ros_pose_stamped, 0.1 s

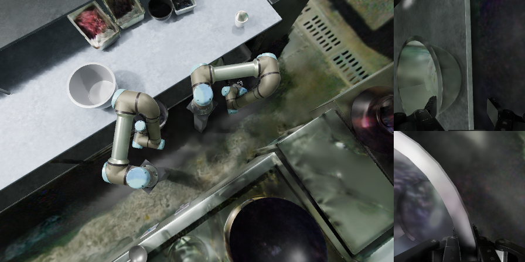R -291 -56 -323, -9 4 -99, 43 -90 -8, 17. L -22 706 -373, -63 28 -73, 66 -30 -69, 72. Camera 225 -61 1348, -11 14 -98, 80 60 0
right_pose: {position: {x: -0.2908, y: -0.0565, z: -0.3225}, orientation: {x: -0.974, y: -0.220, z: 0.041, w: 0.032}}
right_gripper: {position: 0.0172}
left_pose: {position: {x: -0.0219, y: 0.7060, z: -0.3730}, orientation: {x: -0.780, y: -0.505, z: 0.201, w: 0.310}}
left_gripper: {position: 0.0718}

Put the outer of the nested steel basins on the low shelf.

right_pose: {position: {x: -0.2919, y: -0.0644, z: -0.3360}, orientation: {x: -0.966, y: -0.250, z: 0.049, w: 0.036}}
right_gripper: {position: 0.0000}
left_pose: {position: {x: -0.0217, y: 0.7061, z: -0.3729}, orientation: {x: -0.780, y: -0.505, z: 0.200, w: 0.311}}
left_gripper: {position: 0.0720}
